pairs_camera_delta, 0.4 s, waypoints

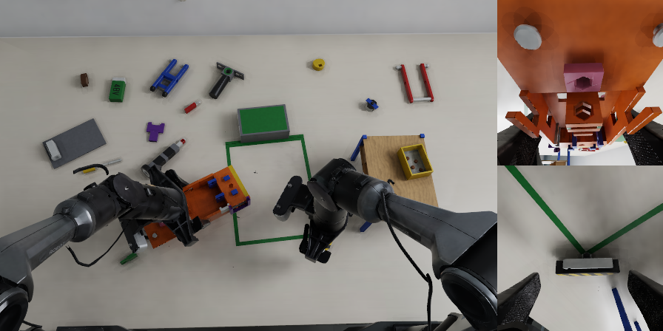R 153 129 819, 12 46 88, 48 -80 36, 100. L -109 80 821, 43 14 89, -48 -81 35, 80. Camera 850, 0 -41 -91

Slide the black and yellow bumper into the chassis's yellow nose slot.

R: position x=+6 y=+9 z=+26 rotation rx=+0.2 ry=-1.2 rz=+0.7 | L: rotation rx=+0.0 ry=+0.0 rz=+0.1 grip=-41
